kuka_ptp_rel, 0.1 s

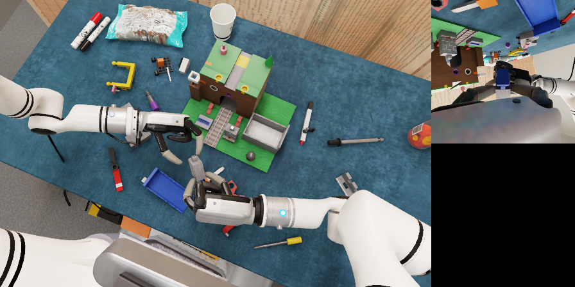R joints 65 -110 -31 -46 -117 101 -67, 224 28 157, 60 69 -40, -70 70 15, 20, tips -4 75 124, -2 120 131, -9 86 77, -27 86 72, -46 90 69. L joints -49 -88 15 -69 111 69 -79, 258 72 151, -61 -78 -12, 79 -59 -15, 35, tips -2 67 135, 0 125 142, 10 86 85, 28 87 81, 46 93 78. Camera 132 -46 767, 28 11 -95, 39 -92 0

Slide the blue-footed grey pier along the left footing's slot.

R: GRIP(0.0)
L: PTP_REL {A1 0.47, A2 -0.57, A3 -0.53, A4 -0.84, A5 -0.51, A6 -0.32, A7 1.75}
L: GRIP(33.5)
